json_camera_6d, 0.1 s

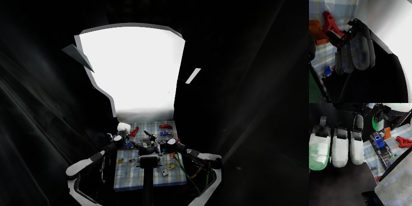R -105 230 1043, -56 -59 59, 75 -65 6, 91, tips 48 137 67, 57 19 76, 27 85 -6, 44 78 -15, 57 75 -29. L -224 263 1217, 36 59 72, 0 -77 63, 18, tips 38 -94 71, 42 -53 76, 19 -77 4, 34 -75 -9, 48 -74 -22. Camera 1183, -3 -64 -77
{"right": {"position": [-0.105, 0.230, 1.043], "rotation": [-0.350, -0.480, -0.804, 0.755, -0.653, 0.062], "gripper": 0.091, "thumb": [0.048, 0.137, 0.067], "index": [0.057, 0.019, 0.076], "middle": [0.027, 0.085, -0.006], "ring": [0.044, 0.078, -0.015], "little": [0.057, 0.075, -0.029]}, "left": {"position": [-0.224, 0.263, 1.217], "rotation": [-0.933, 0.230, 0.275, -0.004, -0.774, 0.633], "gripper": 0.018, "thumb": [0.038, -0.094, 0.071], "index": [0.042, -0.053, 0.076], "middle": [0.019, -0.077, 0.004], "ring": [0.034, -0.075, -0.009], "little": [0.048, -0.074, -0.022]}}

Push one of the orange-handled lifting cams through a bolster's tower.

{"right": {"position": [-0.105, 0.230, 1.043], "rotation": [-0.350, -0.480, -0.804, 0.754, -0.654, 0.062], "gripper": 0.095, "thumb": [0.048, 0.137, 0.067], "index": [0.057, 0.019, 0.076], "middle": [0.027, 0.085, -0.006], "ring": [0.044, 0.078, -0.015], "little": [0.057, 0.075, -0.029]}, "left": {"position": [-0.224, 0.271, 1.213], "rotation": [-0.932, 0.240, 0.273, -0.009, -0.767, 0.642], "gripper": 0.001, "thumb": [0.038, -0.094, 0.071], "index": [0.042, -0.053, 0.076], "middle": [0.019, -0.077, 0.004], "ring": [0.034, -0.075, -0.009], "little": [0.048, -0.074, -0.022]}}
